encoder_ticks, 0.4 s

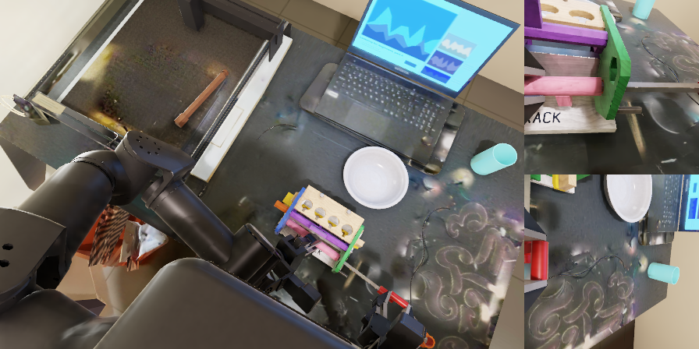R joints -31 -74 112 -134 -53 -22 -80, 238 -274 148, 76 -20 -61, -12 -98 16, 39. L joints -44 22 -110 -113 26 60 42, 280 -68 57, 64 -45 -62, -71 -3 -71, 19. Camera 166 16 899, 24 13 -96, 49 -87 0
1695,1202,3317,525,1442,1793,1138,39,1547,2296,799,760,2347,2731,2522,19

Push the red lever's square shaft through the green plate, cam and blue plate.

1706,1194,3325,509,1467,1788,1137,0,1546,2296,801,759,2343,2725,2524,0
